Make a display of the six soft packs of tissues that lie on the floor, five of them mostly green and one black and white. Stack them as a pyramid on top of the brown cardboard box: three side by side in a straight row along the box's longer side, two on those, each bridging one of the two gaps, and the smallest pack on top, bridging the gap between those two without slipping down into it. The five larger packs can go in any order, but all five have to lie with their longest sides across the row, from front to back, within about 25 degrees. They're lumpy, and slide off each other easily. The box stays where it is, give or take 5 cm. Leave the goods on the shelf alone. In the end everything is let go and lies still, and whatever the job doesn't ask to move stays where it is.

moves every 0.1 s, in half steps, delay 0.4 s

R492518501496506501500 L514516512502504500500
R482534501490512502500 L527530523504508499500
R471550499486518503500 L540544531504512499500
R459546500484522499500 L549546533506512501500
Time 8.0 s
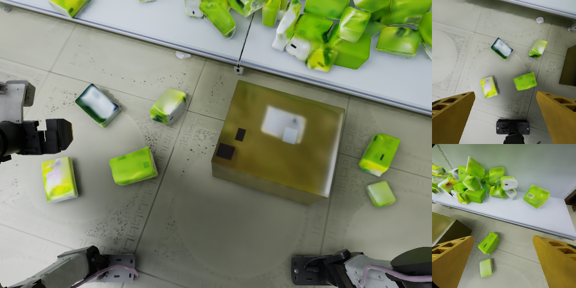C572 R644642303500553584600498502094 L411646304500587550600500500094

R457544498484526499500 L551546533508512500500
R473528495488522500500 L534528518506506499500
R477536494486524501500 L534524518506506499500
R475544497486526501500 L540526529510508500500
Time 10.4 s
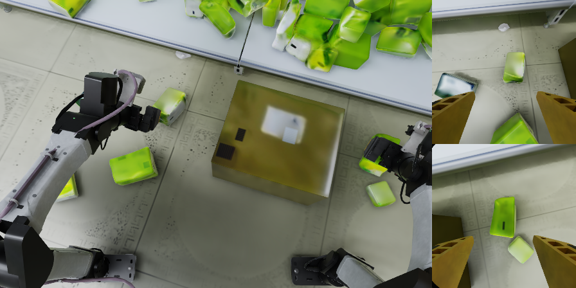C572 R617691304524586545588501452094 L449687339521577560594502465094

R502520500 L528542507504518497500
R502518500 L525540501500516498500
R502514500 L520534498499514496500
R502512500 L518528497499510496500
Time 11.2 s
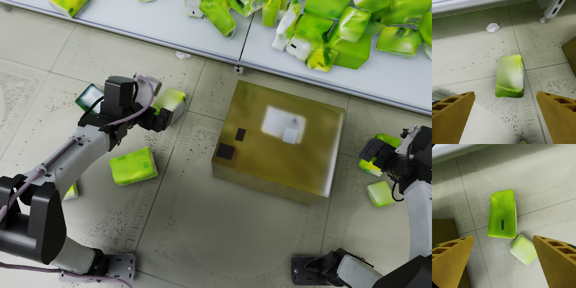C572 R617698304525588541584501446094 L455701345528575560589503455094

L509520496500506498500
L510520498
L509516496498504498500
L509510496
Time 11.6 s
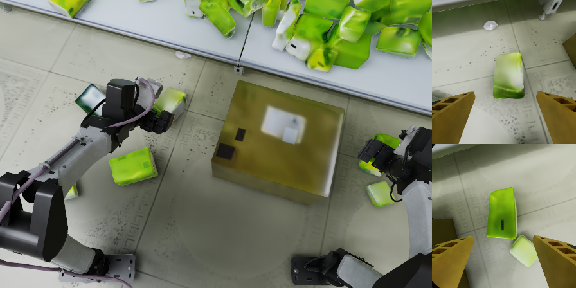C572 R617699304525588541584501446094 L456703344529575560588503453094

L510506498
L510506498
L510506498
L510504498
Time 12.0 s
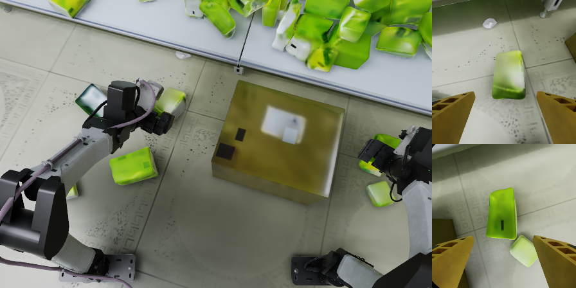C572 R617699304525588541584501446094 L456705344529575560588503453094

L508502499
L504502499
hold
hold
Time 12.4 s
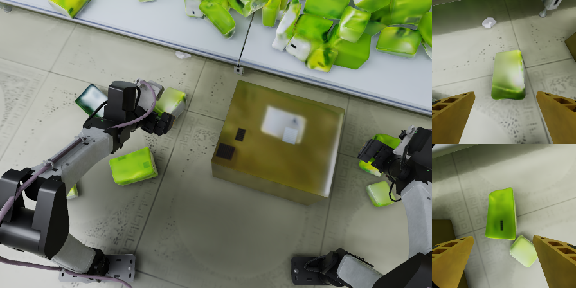C572 R617699304526588540584500445094 L456706344529575559588502453094

hold
hold
L502524498500502500500
L502548498
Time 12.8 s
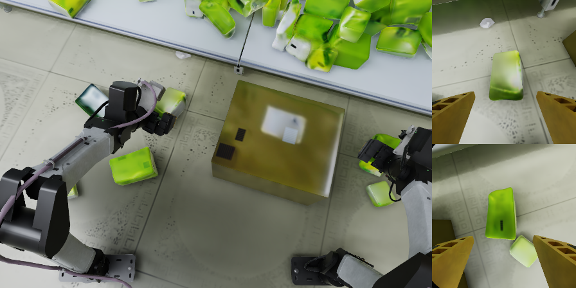C572 R617699304526588540584500445094 L457706344531575559588502452094

L501570494
L500576492
L501558494
L499540496
L500518498
L500506500
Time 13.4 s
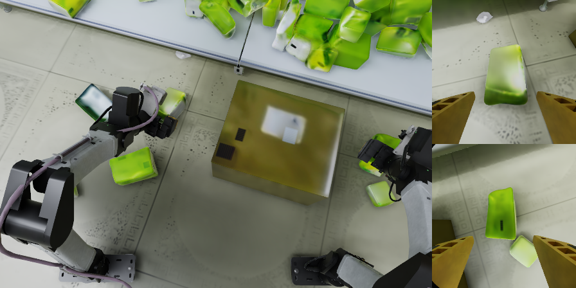C572 R617699304526588540584500445094 L457714344532574559587502451094

L500500502502500498492
L500498502502500498492
L500500500500500498492
hold
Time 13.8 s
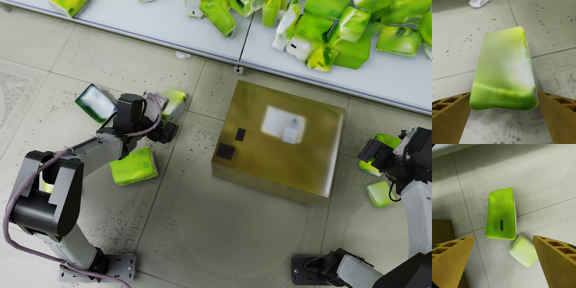C572 R617699304526588540584500445094 L457720343531575558587502451094

L498502500500500500494
L498502500500500500495
L498500500500500500460
L498498500500500500460
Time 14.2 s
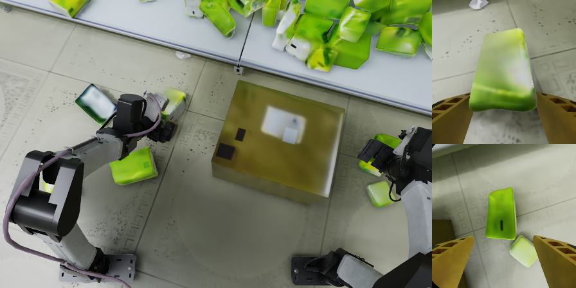C572 R617699304526588540584500445094 L457720344532574559587501451084

L498498500500500500460
L500498500500500500460
L503488506506500497460
L506480511511500494460
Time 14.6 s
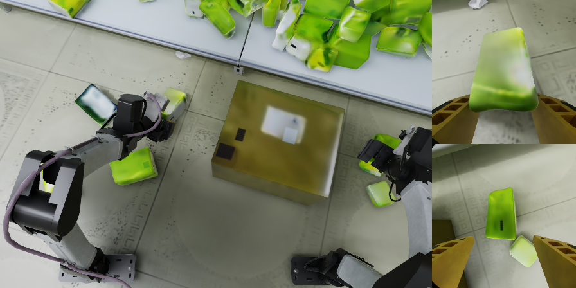C572 R617699304526588540584500445094 L458721343532574558587501450066

L509456506509494494490
L510436498506490497490
L517396483506486497490
L526358477509482496490
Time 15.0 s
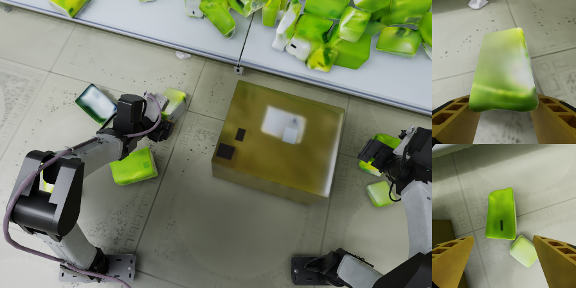C572 R617699304526588540584500445094 L458721343533574559587501450064

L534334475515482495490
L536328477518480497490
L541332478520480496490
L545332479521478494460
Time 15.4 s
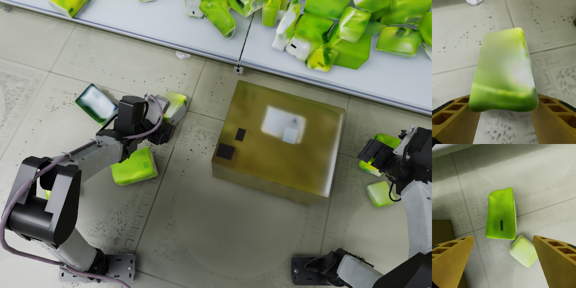C572 R617699304526588540584500445094 L459717339531577556588499452064

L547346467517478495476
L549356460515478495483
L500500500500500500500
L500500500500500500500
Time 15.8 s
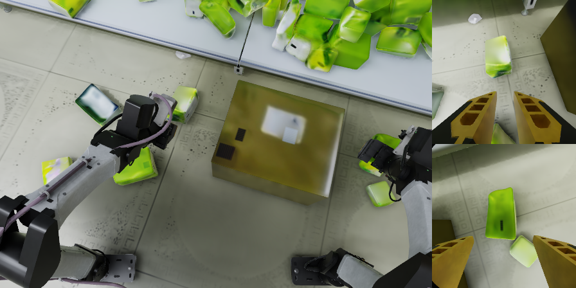C572 R617699304526588540584500445094 L467698329529577556589500454021

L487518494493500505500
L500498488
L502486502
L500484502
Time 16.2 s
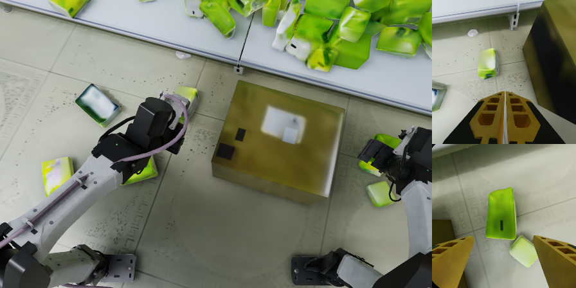C572 R617699304526588540584500445094 L475687324529576558590500455000

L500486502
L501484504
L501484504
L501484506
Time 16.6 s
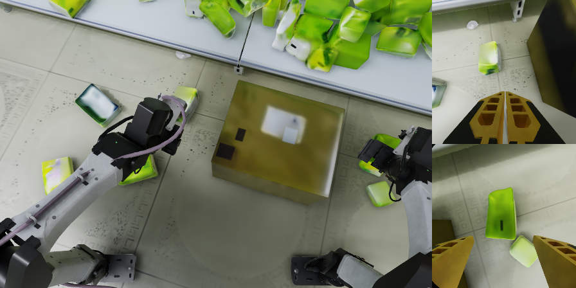C572 R617699304526588540584500445094 L473689323527579555590500455000

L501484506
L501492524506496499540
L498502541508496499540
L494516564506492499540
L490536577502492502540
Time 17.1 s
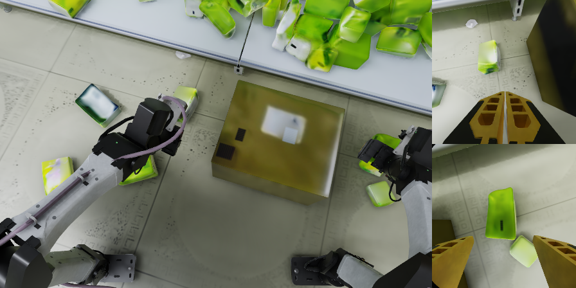C572 R617699304526588540584500445094 L473689322527579555589500455000

L484542576500492502540
L484540578502492502526
L486534578504494501511
L488532576502494502500
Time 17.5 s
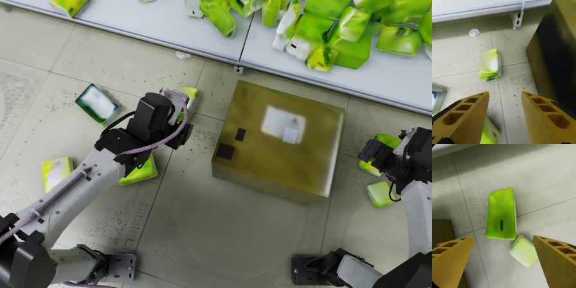C572 R617699304526588540584500445094 L475688328528576559590500456058

L487530549
L489532541500496500500
L491532536502496500500
L489536537502496500500
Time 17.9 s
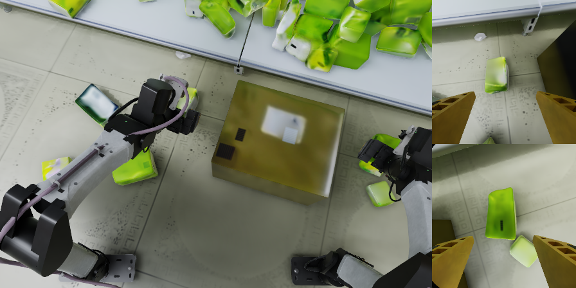C572 R617699304526588540584500445094 L474693341525574562592501461093

L487538529
L488538521
L488534514
L490534510
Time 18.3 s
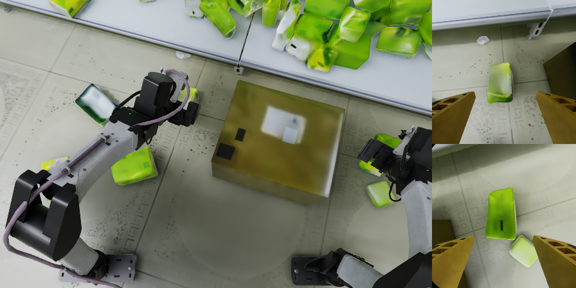C572 R617699304526588540584500445094 L474695347525573564593501462093

L489538506
L486544503494498503500
L484552499494498503500
L483550497493498503500
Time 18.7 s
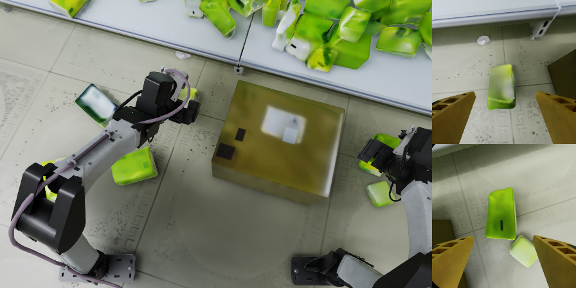C572 R617699304526588540584500445094 L474698349525572565593501463093

L482550493491498506500
L480552492491498506500
L480550492491498506500
L480548492491498506500
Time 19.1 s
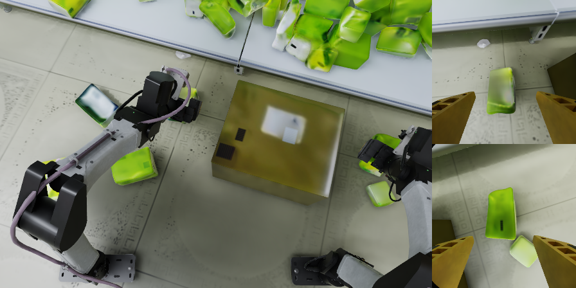C572 R617699304526588540584500445094 L475698351525570566593501463093

L480548492491498506500
L482540493491498506500
L489524496494498503500
L496506499
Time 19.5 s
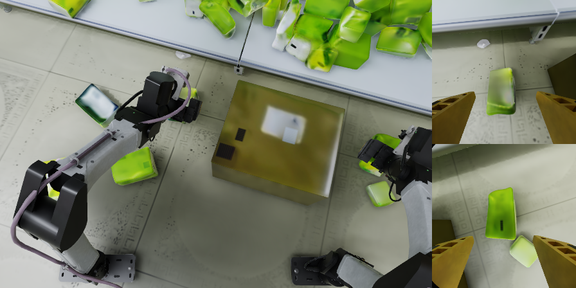C572 R617699304526588540584500445094 L475698351525570566593501463093

hold
hold
hold
L496514499
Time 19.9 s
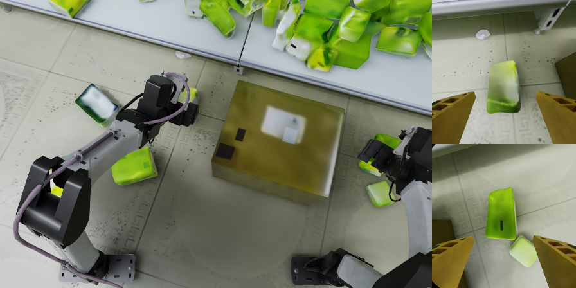C572 R617699304526588540584500445094 L473704350523573564593502464093

L495528497498496500500
L493556495
L493578495496494501500
L495578493496496501500
L497566494496496499500
L500538498
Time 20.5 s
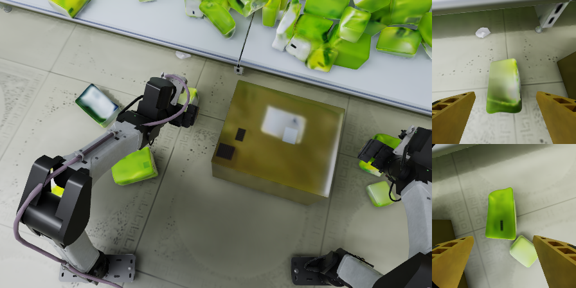C572 R617699304526588540584500445094 L472706350523573564593502464093

L500522502
L500510502
L500506502
L500504500500498498493
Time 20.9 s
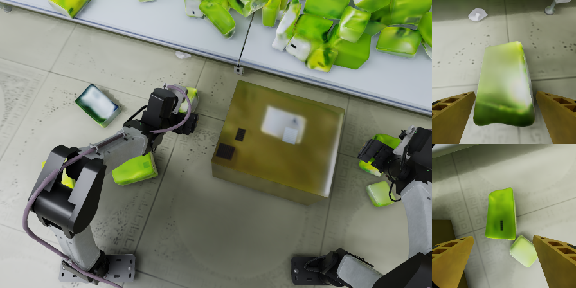C572 R617699304526588540584500445094 L471718348522574563594502465093

L500502502500498498493
L500504502498498498493
hold
L502500502500498498494
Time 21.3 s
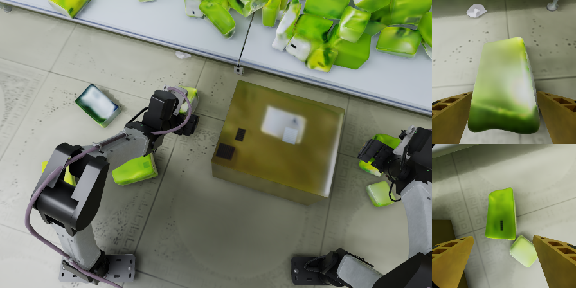C572 R617699304526588540584500445094 L471720348522574563594502465092

L502498502500498498495
L503494504502498498460
L503494504502500500460
L502494502502500500460
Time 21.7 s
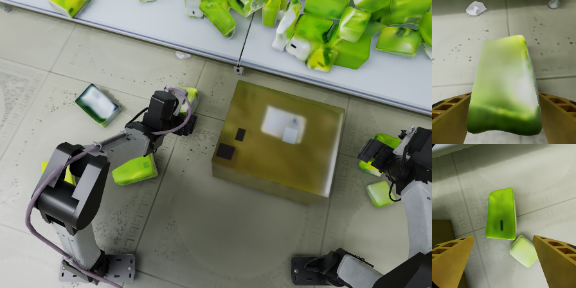C572 R617699304526588540584500445094 L471721348522575563594502465083

L502494502502500500460
L506486509506500497460
L507476515511500496460
L508452509509500496490
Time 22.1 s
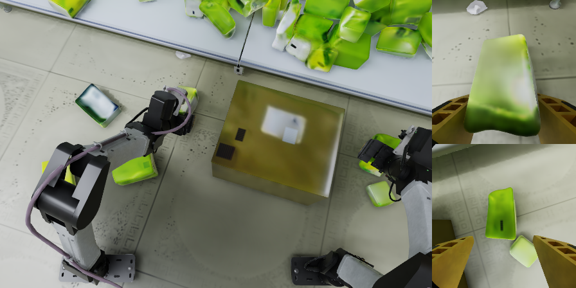C572 R617699304526588540584500445094 L471721348521575563594502466068

L506434497
L510392480504500499490
L520342476507500497490
L522350496517500493490
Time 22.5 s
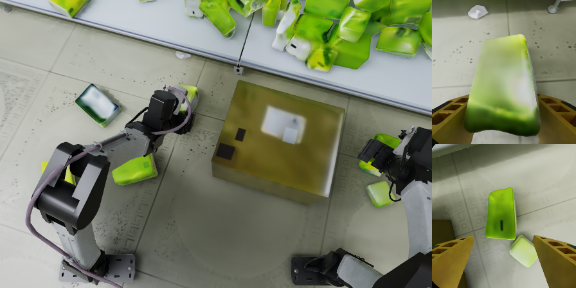C572 R617699304526588540584500445094 L471720349522573564594501466067

L538336495522500490490
L538342473517500493490
L544338451513498493490
L540360474519498490490
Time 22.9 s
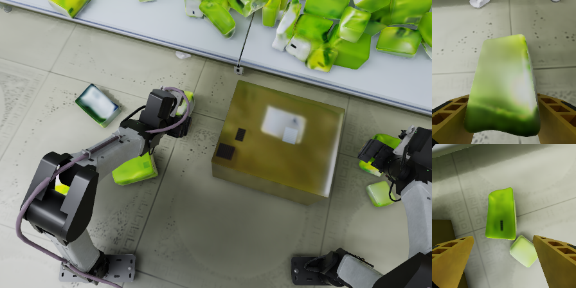C572 R617699304526588540584500445094 L469713343518579558595502468067

L540354474521498490490
L542362455515496493490
L553356435513496493490
L547372459518498488490
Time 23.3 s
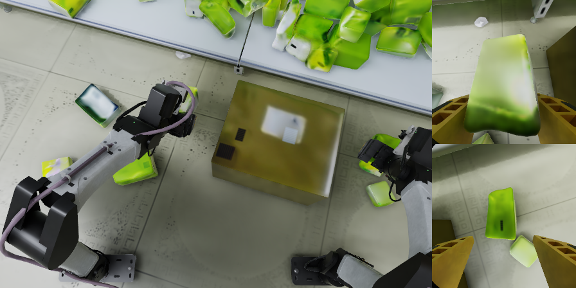C572 R617699304526588540584500445094 L474697337519579559594502467067

L551376456520496488490
L556386441515494491490
L563400433511494494490
L570406438514496489490
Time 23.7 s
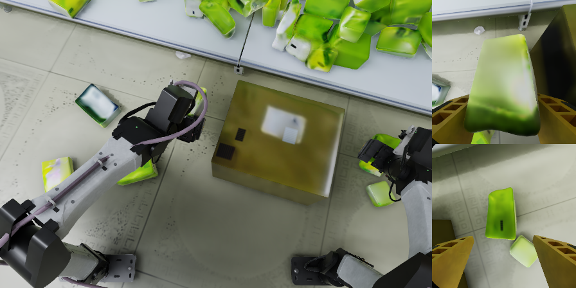C572 R617699304526588540584500445094 L481683328519579559594503466067

L559422448512492490490
L536444467511492492490
L545464469509492492490
L553484466505492495490
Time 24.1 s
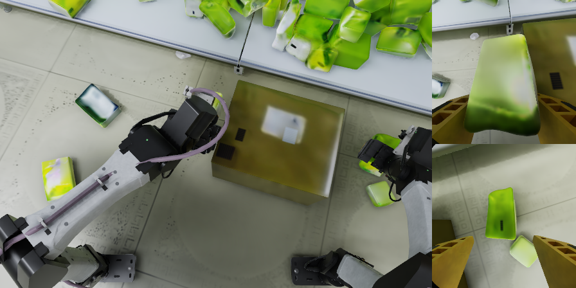C572 R617699304526588540584500445094 L491672318519578560594504465067

L563492458504494497490
L551488466505494495490
L536496487507492495490
L525502501509490494490
